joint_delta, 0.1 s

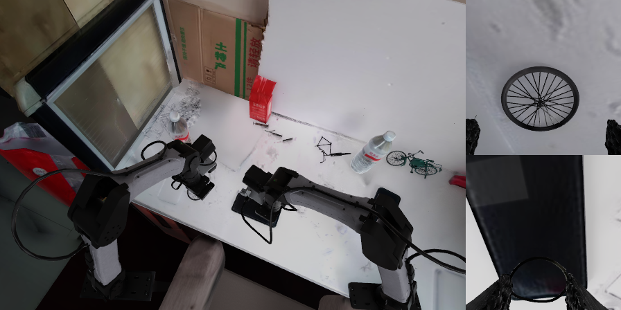R joints 55 126 97 -62 0 -6, 239 -63 38, -1 -1 -100, 86 -51 0, 40. L joints -33 115 82 -56 0 0, 313 197 43, 0 -1 -100, -55 -83 0, 90. Camera -1 56 871, 48 1 -88, 4 -100 1

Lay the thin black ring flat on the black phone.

R500500500500500500495 L499501501494500499499
